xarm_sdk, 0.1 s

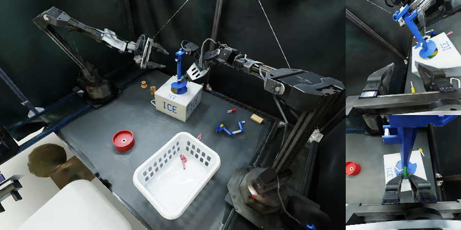R 212 8 197, 0 69 -73, 100 -2 -2, 11. L 247 162 229, 48 -85 -23, -74 -25 -62, 61. Camera -345 -354 654, 54 42 -73, 62 -79 0
right.set_servo_cartesian([212.1, 7.6, 197.2, -178.6, -43.4, 88.1])
right.set_gripper_position(156)
left.set_servo_cartesian([247.2, 162.2, 229.1, -110.4, -48.5, -134.9])
left.set_gripper_position(844)

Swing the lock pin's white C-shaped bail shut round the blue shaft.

right.set_servo_cartesian([212.1, 7.6, 197.2, -178.8, -43.4, 88.1])
right.set_gripper_position(0)
left.set_servo_cartesian([236.5, 153.4, 218.8, -112.6, -57.4, -138.8])
left.set_gripper_position(843)
